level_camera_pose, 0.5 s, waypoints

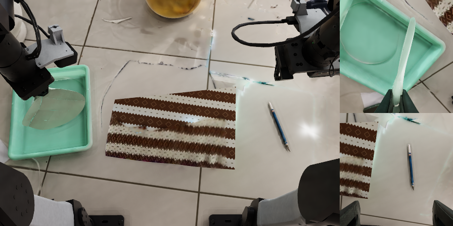R 261 477 293, 0 99 13, 99 -1 10, 70. L -266 517 274, 0 100 5, 67 4 -74, 8. Camera 718, 1 92 39, 100 -1 0
R565619323500599513599499510070 L434629318500600505567504426008

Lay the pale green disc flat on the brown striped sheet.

R569631325503600494599498514061 L451624322501600507567505426000
